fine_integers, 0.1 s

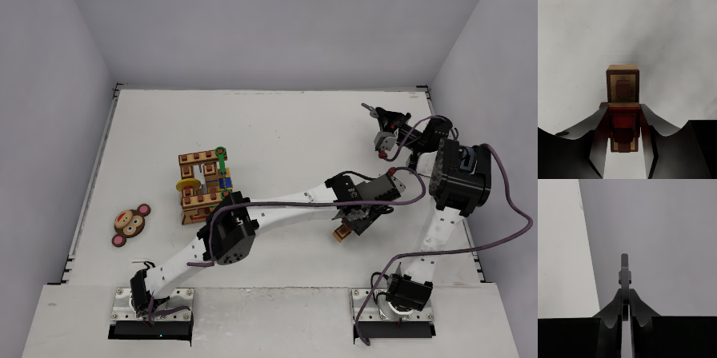R 536 -322 136, 66 75 -6, 26 -16 95, 6. L 204 -219 86, 31 -39 -87, -79 -62 -1, 31. Camera -167 21 965, 49 -1 -87, 0 -100 1
53566,-32190,13583,10236,18306,19397,624,20370,-21931,8647,25545,-12418,6858,3128

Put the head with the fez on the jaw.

53564,-32188,13573,10214,18288,19405,0,21339,-20680,9674,25828,-12006,6936,0
